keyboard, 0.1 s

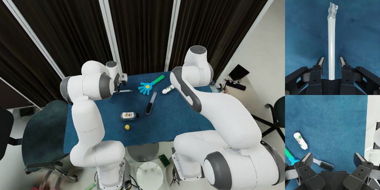R 236 845 528, 1 100 -1, 10 -1 -100, 85. L -218 1134 708, -1 100 0, 8 0 -100, 30. Camera 1155, -2 86 51, 100 2 0

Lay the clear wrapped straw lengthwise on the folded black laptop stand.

L> x1
